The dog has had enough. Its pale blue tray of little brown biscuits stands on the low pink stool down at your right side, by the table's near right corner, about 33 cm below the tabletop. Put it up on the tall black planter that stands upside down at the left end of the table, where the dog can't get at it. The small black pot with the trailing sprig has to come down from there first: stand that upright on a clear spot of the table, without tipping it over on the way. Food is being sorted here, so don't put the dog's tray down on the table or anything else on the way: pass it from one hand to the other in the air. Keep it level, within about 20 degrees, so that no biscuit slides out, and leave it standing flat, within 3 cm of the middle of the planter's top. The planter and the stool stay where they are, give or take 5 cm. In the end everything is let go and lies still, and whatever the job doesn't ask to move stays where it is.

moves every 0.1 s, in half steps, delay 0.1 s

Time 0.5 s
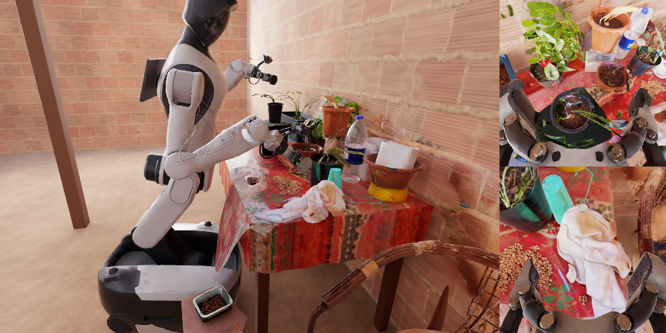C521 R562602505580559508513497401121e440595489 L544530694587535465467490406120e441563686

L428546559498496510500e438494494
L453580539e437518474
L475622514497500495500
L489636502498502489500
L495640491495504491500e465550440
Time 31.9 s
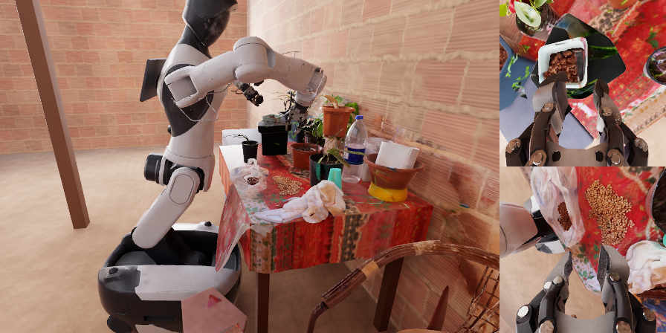C521 R550578548480589541591533474034e505504472 L522564685568571484447534423031e405544683

hold
hold
hold
hold
hold
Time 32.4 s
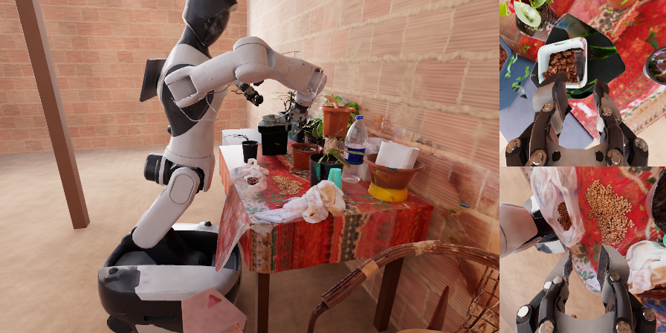C521 R550578548480589541591533474034e505504472 L522564684568571484447534423031e405544683

hold
hold
hold
hold
hold
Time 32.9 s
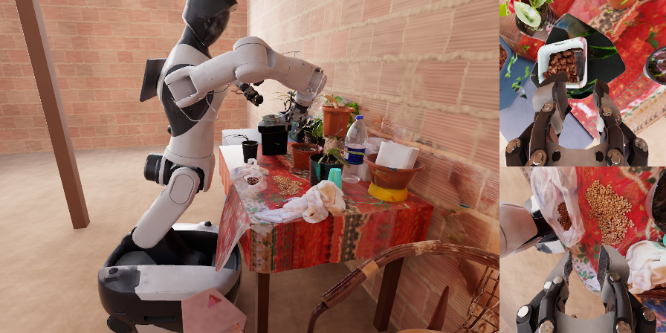C521 R550578548480589541591533474034e505504472 L522564684568571484447534423031e405544683

done
